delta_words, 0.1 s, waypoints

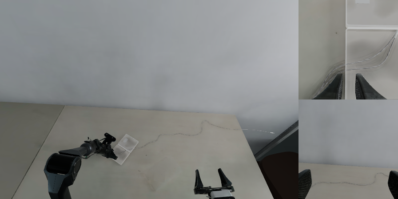R 291 709 238, -6 -7 100, 100 0 6, 100. L -213 944 431, 21 93 29, 83 -2 -56, 19. Camera 964, 2 72 69, 100 -3 0

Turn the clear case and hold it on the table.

L left 4 down 3 near 1 ccw 1 close 19
